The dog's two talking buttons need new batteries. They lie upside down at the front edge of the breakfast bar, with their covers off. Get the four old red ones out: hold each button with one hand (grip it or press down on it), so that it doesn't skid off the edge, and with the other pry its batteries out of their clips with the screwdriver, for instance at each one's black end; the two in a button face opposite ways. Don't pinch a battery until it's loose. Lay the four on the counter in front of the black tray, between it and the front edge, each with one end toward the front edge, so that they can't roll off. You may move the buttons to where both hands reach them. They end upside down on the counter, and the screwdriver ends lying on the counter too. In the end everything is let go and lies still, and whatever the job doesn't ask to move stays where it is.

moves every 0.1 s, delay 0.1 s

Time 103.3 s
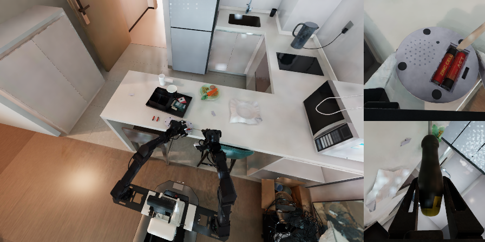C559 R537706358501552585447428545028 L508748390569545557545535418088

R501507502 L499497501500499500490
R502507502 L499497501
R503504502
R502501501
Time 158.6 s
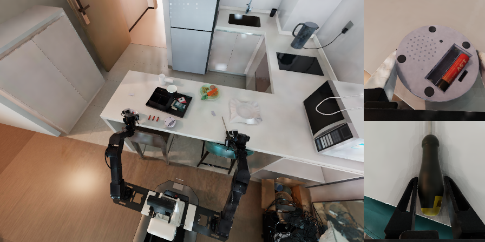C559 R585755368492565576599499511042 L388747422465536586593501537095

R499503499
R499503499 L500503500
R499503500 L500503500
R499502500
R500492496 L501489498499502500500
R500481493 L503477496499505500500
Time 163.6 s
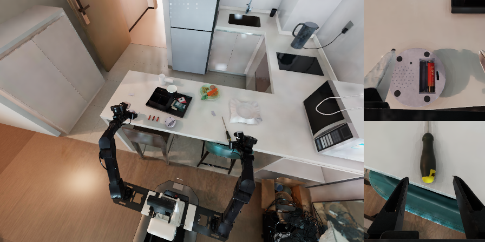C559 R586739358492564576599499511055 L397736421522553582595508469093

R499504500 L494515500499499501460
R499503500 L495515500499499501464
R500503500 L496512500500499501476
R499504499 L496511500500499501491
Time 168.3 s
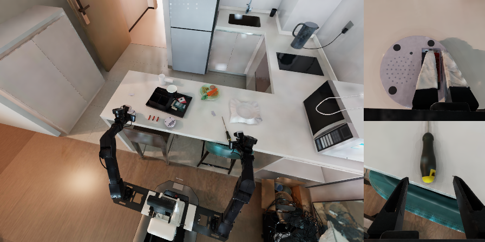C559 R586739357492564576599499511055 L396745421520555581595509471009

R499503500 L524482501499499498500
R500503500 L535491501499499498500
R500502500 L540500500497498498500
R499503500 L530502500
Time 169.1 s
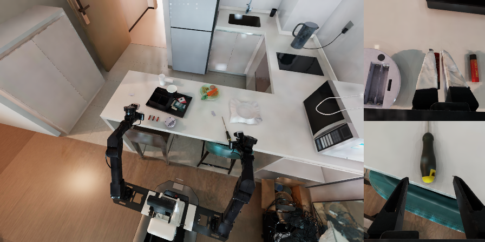C559 R586739357492564576599499511055 L414744422518559579597502477009

R499503500 L514513500
R500503500 L512513500499499499500
R500503500 L511512499
R499503500 L509509499
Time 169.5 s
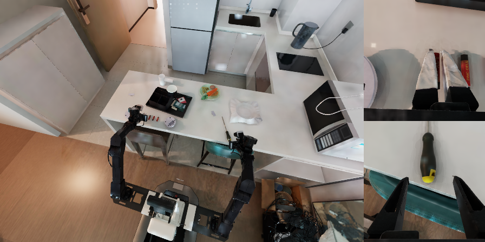C559 R586739357492564576599499511055 L418749422518560578597501478009

R499503500 L505507500
R499503500 L503507500
R500502500 L504507500
R500503499 L504506500
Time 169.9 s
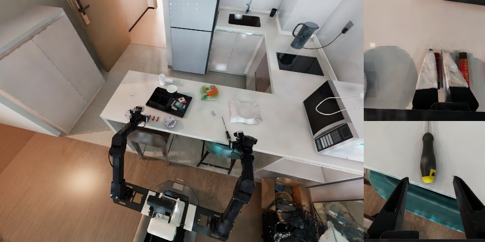C559 R586739357492564576599499511055 L419753422518560578597500478009

L503501500
L501498499
L502498499
L502498500
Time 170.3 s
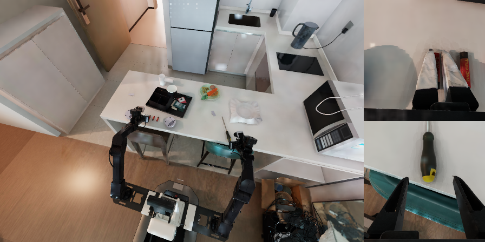C559 R586739357492565576599500511055 L420753422518559578597500478009

L502499500
L502499499
hold
L502498500
L502498500
hold
L502499499
L502499499
L502498500
L502499500
L502498500
L502498500
L502499499
hold
L502498500
L502499500
L502498500
L502499500
L502499499
hold
L502498500
L502499500
L502498500
L501494500500501500540
L502491500500501500540
L502479499501501500540
L502471498501500500529
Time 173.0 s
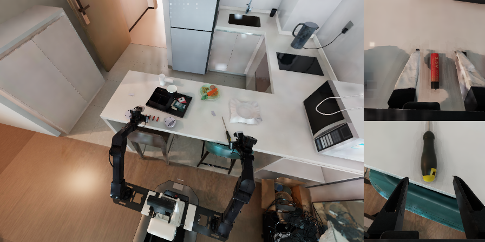C559 R586739357492565576599500511055 L420752421518561577597500477048

L500459492502500500516
L499452487502501500505
L497455480
L496459477
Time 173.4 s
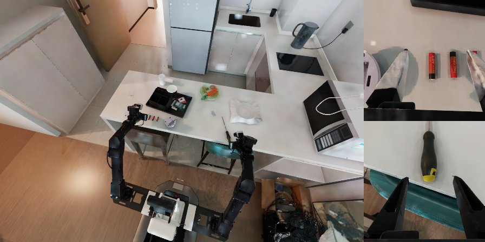C559 R586739357492565576599500511055 L419740418518561577597501477070

L497476484
L499489494
hold
hold
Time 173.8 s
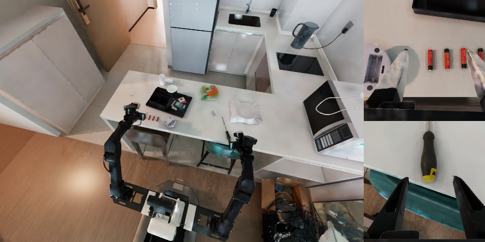C559 R586739357492565576599500511055 L418731413518559579597501477070

hold
hold
hold
hold
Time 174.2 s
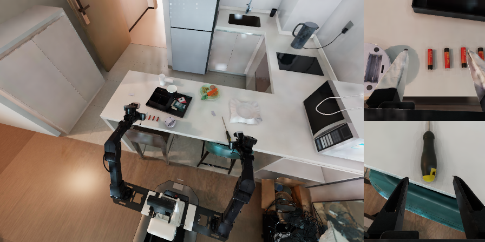C559 R586739357492565576599500511055 L418731413518559578597501477070

hold
hold
hold
hold
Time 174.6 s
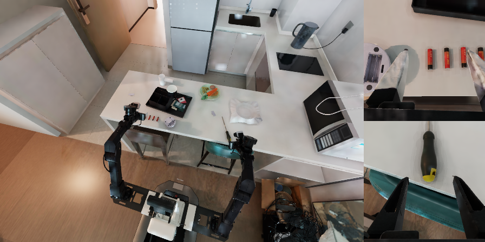C559 R586739357492565576599500511055 L418731413518559578597501477070

hold
hold
hold
hold
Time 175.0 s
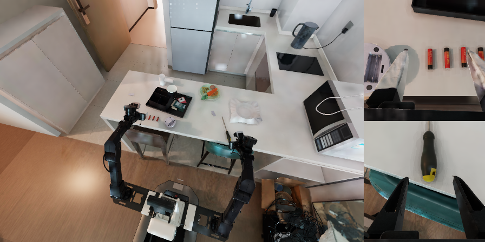C559 R586739357492565576599500511055 L418731413518559578597501477070

done
